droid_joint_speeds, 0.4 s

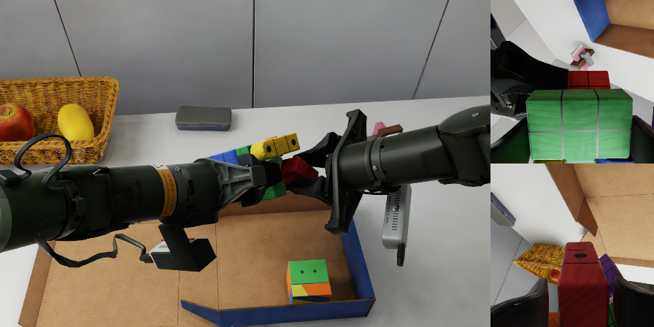R joints 28 87 -41 81 21 58, 295 -57 190, 40 65 -65, -92 31 -25, 39. L joints -39 81 -38 65 -21 79, 267 15 217, 46 -75 -47, 39 65 -65, 71. Camera -85 41 652, 66 -3 -75, -5 -100 0

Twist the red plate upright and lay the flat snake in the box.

[0.01, -0.03, 0.00, 0.05, 0.00, -0.06, 0.70, 0.00, 0.00, 0.00, 0.00, 0.00, 0.00, 0.45]
